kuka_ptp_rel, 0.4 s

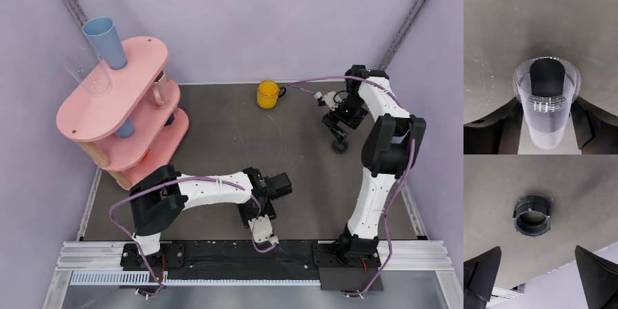R joints -5 126 112 -74 -1 -49, 410 -370 86, 3 2 -100, 70 -72 0, 88. L joints -70 109 74 -52 2 94, 157 -19 35, -2 -7 -100, -29 95 -6, 51. Camera -107 21 854, 49 3 -87, 0 -100 -4

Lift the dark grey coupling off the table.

R: PTP_REL {A1 -0.11, A2 0.20, A3 0.38, A4 -0.13, A5 -0.25, A6 -0.14}
R: GRIP(88.8)
L: PTP_REL {A1 0.04, A2 -0.03, A3 0.09, A4 -0.08, A5 0.00, A6 0.00}
L: GRIP(10.7)
